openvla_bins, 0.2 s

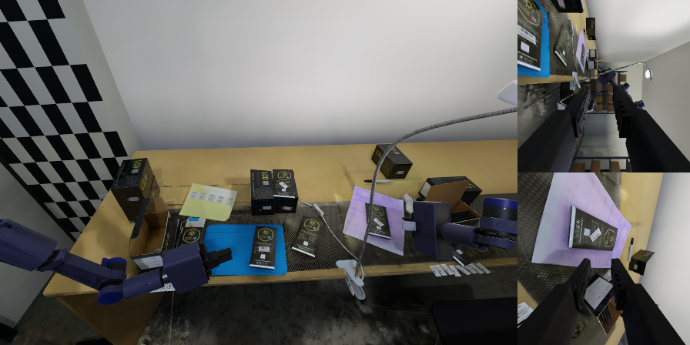R 495 168 747, 0 8 100, 2 -100 8, 19. L -87 224 610, 93 -23 28, 0 -76 -64, 21. Base. Camera 744, 1 -77 -64

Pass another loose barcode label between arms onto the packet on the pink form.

done
